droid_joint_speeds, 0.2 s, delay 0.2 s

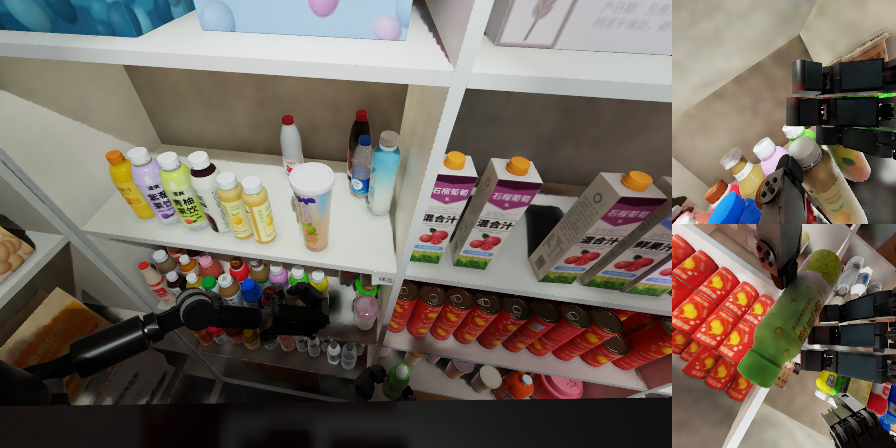R joints 68 -89 -101 -77 -120 -22 4, 252 -166 76, 86 -50 -10, -51 -86 -6, 27, tips -111 -60 135, -119 -122 126, -81 -124 123, -49 -130 117. L joints -85 -68 125 -90 137 -32 -45, 478 125 178, 96 26 -6, 26 -97 2, 0, tips -109 67 130, -110 112 120, -52 83 93, -31 102 85. Torso joints 356. Base. Camera 40 0 951, 68 -1 -74, -1 -100 0

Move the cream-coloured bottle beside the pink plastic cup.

[0.00, 0.00, 0.00, 0.00, 0.00, 0.00, 0.00, 0.78, 0.000, 0.000, 0.000, 0.000, 0.000, 0.000, 0.000, 0.000, 0.000, 0.000, 0.000, 0.000, -0.01, -0.07, 0.00, -0.02, -0.02, -0.10, 0.14, 1.00, 0.000, 0.000, 0.000, 0.000, 0.000, 0.000, 0.000, 0.000, 0.000, 0.000, 0.000, 0.000, 0.000, 0.000, 0.000, 0.00]
